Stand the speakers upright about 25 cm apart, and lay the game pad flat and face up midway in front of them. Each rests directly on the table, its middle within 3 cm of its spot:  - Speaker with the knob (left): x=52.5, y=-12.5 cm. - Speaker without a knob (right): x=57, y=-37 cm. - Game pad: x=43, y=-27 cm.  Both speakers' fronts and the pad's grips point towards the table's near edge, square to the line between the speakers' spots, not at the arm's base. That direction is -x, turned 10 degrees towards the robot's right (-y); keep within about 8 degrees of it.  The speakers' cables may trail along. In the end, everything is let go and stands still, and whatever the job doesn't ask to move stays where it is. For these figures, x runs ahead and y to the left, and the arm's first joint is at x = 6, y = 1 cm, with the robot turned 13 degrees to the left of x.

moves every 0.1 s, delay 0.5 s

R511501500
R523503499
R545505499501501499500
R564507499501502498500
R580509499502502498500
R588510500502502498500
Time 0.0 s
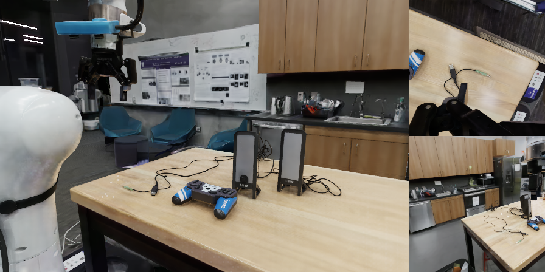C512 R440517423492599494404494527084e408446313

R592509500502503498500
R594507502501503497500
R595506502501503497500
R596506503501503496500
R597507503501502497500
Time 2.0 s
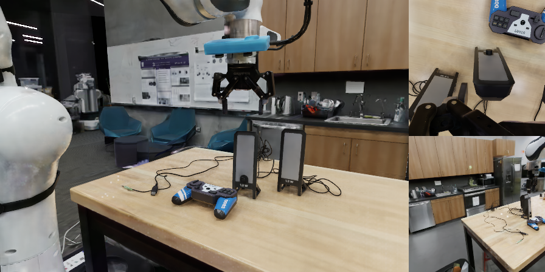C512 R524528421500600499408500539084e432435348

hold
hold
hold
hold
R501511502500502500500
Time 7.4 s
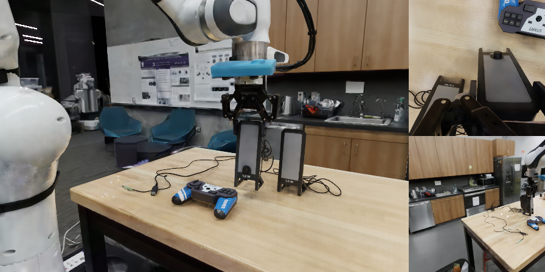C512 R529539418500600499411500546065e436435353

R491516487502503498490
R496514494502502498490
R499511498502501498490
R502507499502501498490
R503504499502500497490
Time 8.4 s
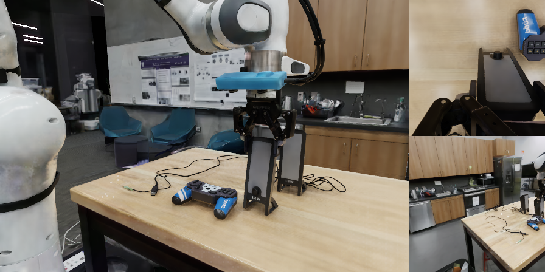C512 R532546401498600498421500561065e435435349

R501502498501500499514
hold
hold
hold
hold
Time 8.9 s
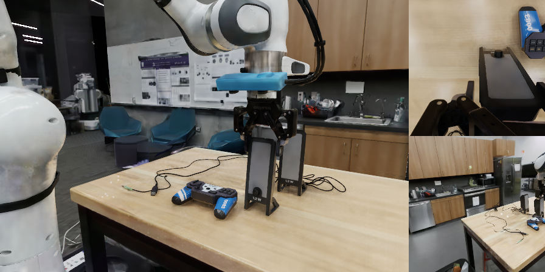C512 R533546401500600499421500561075e435435349

hold
hold
hold
hold
hold
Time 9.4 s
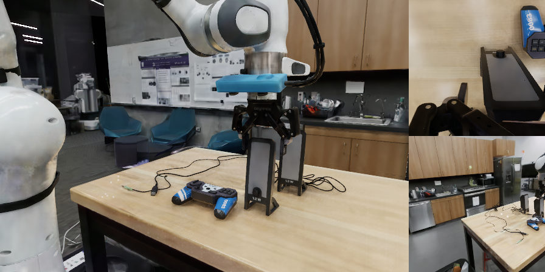C512 R533547401500600500421500561084e435435349

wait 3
R500489501
R500478501
R502463502
R503451503
R512450513
R521454522499499501500
R535468538498498502500
R546481552498497503500
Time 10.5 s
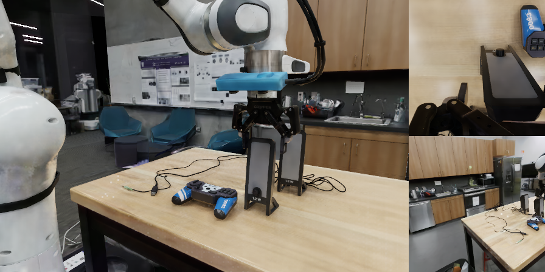C512 R533545401501600501421500561084e434435348

R551494557497496504500
R552503557496496504500
R545507549496497504500
R537507541497498504500
R524504528498499504500
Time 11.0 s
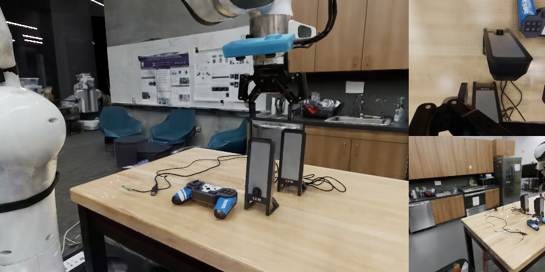C512 R539528406503600503420501559084e434435349

R514501518499499504500
R506499512499500503500
R502498508500500503500
R501499507500500503500
R500500506500500503500
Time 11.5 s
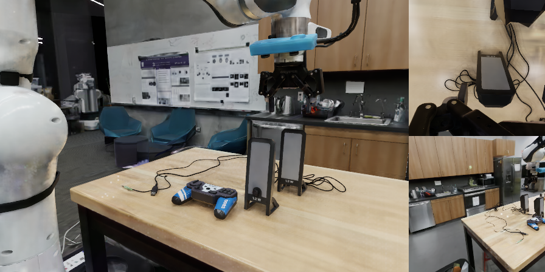C512 R554528422503600501417502556084e447439364

R501501505
R502502504
R502502502
R501502501
hold
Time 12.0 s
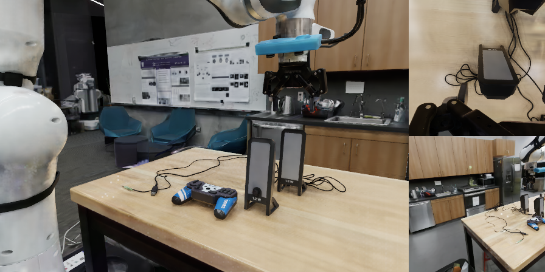C512 R556527424502600500417502556084e450440368

hold
R499498499
R499498499
R498499500
R498499500
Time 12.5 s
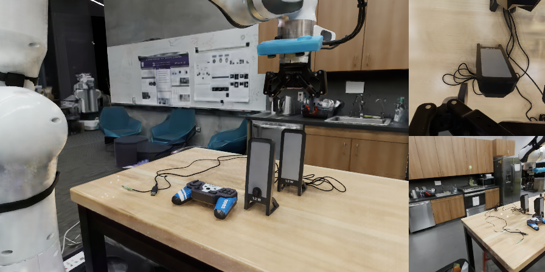C512 R557528426500600500417500556084e452441370

R498499500
R498499500
R498499500
R500510501500502500500
R502521502500504500500
R502534502500505500500
R504546503500505500500
R506546502500504499500
R506541502500504498500
R506531501500503497500
R506523501500503497500
R505516501501503497500
R504513502501503498500
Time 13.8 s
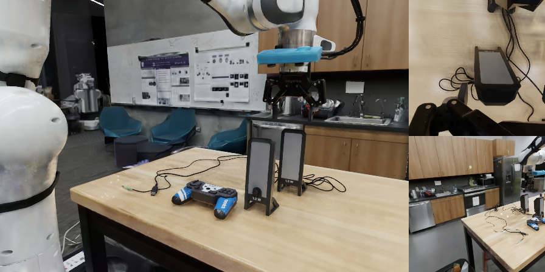C512 R556535426498600500418499557084e453442371

R504510502501502498500
R504509502501502498500
R505508501501502497460
R505508501501502497460
R505507501501502498460
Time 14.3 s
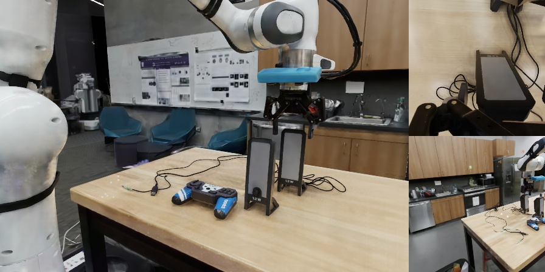C512 R557544426498600499418499558084e455443374

R504507501500502498460
R503506501500502498460
R503506501500502498460
R502501500500502499460
R501495499
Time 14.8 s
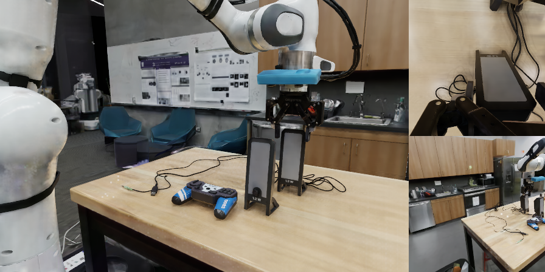C512 R557545426498600499419499558068e455444374

R500487499
R500478499
R500478499
R500479499
R499481498
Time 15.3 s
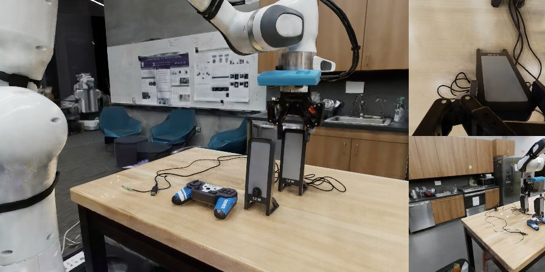C512 R558545426500600500419500559064e455443374

R498483497
R497484497
R497484497
R497485497
R498489497
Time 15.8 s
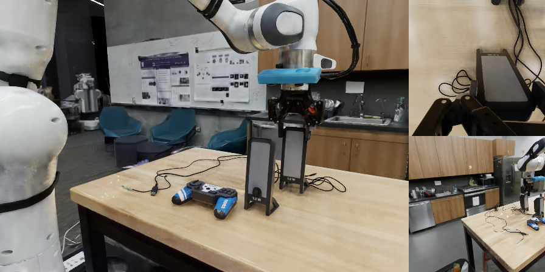C512 R558543427501600501420500560064e455443374

R498495498
hold
R499503500
R500504501
R500503500
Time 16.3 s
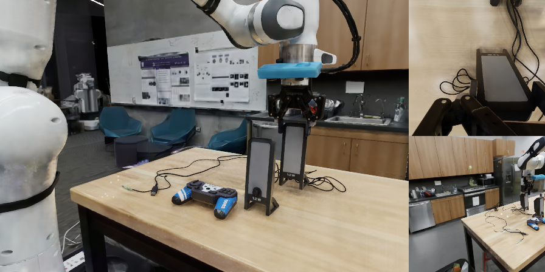C512 R558540427500600501420500560064e455443373

R501503500
R501503500
R501503500
R501503500
R501502500
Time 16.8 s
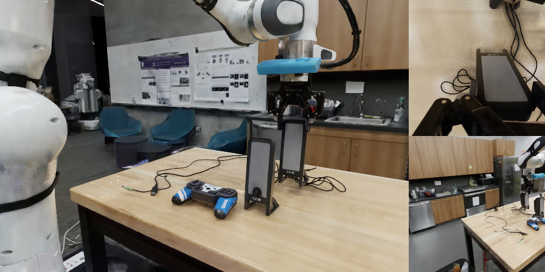C512 R557539426500600500420500560064e454443372

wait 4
R505500491
R508500481
R515499463
R520499448
R523499436
R524499429
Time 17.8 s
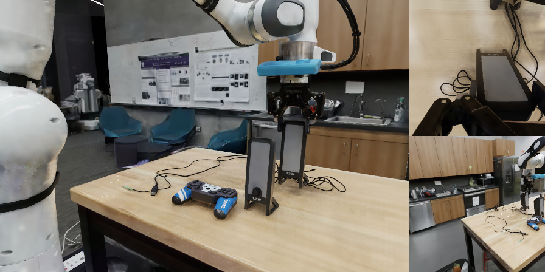C512 R557539426499600500420500560064e455443372

R523498428
R523498429
R522498432502498500490
R523498434
R523500438
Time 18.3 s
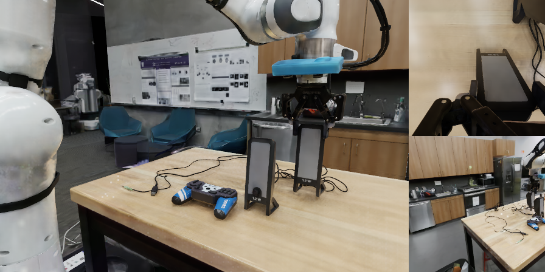C512 R565540410500600499421500562064e456443370

R525502442
R523505454502498500490
R521508464
R516511480
R514513491
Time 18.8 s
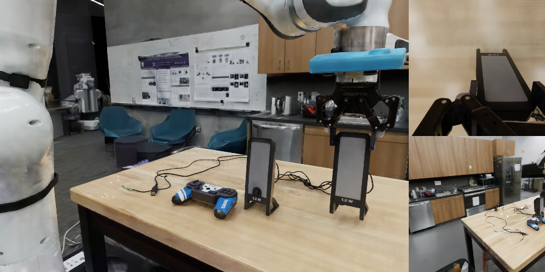C512 R574539381500600498422501562064e459443365

R511512499
R510511502
R510507503502498498490
R509505503502498498490
R509504503
